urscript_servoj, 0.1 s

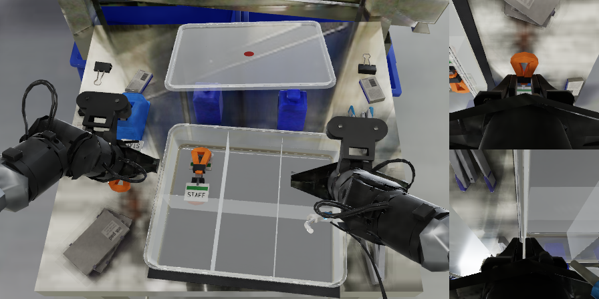R joints 39 90 -47 -43 35 76, 316 -153 66, 56 -4 -83, 7 100 0, 3. L joints -19 93 -55 7 38 -19, 337 203 54, 36 -3 -93, 9 100 1, 20. Camera 7 -14 705, 49 6 -87, 4 -100 -5
servoj([0.6830, 1.5687, -0.8284, -0.7564, 0.6140, 1.3324]) # right
rq_move(246) # right
servoj([-0.3371, 1.6203, -0.9587, 0.1230, 0.6560, -0.3244]) # left
rq_move(188) # left

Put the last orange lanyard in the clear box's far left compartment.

rq_move(255) # right
servoj([-0.3501, 1.5517, -1.0816, 0.0979, 0.8546, -0.3151]) # left
rq_move(223) # left
